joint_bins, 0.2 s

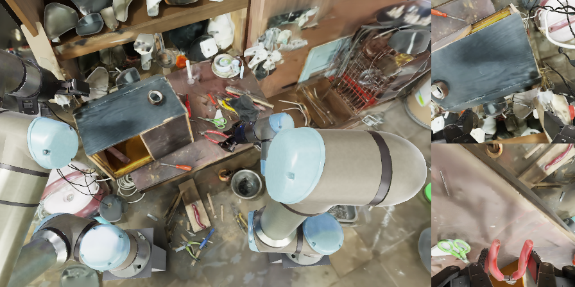R joints 83 -86 149 -171 -54 -62, 398 -58 66, 31 56 -77, -88 48 0, 52. L joints 72 -128 112 -103 -82 -16, 367 366 419, 49 0 -87, -1 100 -1, 88. Camera -103 -9 954, 48 -2 -88, -6 -100 -2

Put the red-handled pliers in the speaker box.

119 105 147 137 129 121 36 128 128 128 128 128 128 255
